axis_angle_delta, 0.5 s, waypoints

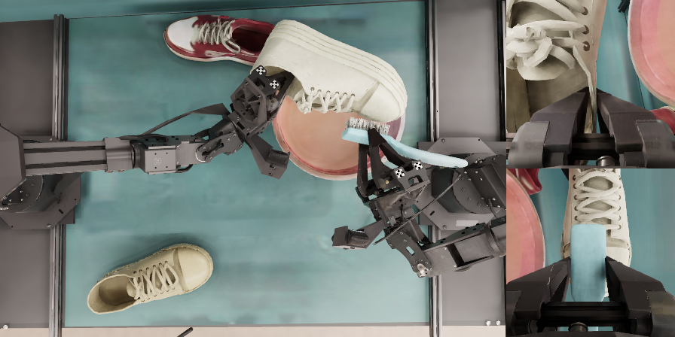R 70 -198 245, 91 39 -13, 18 -9 98, 31. L 183 -76 208, 63 -74 -24, -27 9 -96, 3. Camera 4 -9 854, 3 0 -100, 0 -100 0

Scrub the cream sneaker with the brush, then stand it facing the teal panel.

right position: -0.2 0.5 -2.5; rotation: -0.18 -0.98 -0.09 5.5; gripper: 0.0
left gripper: 0.0
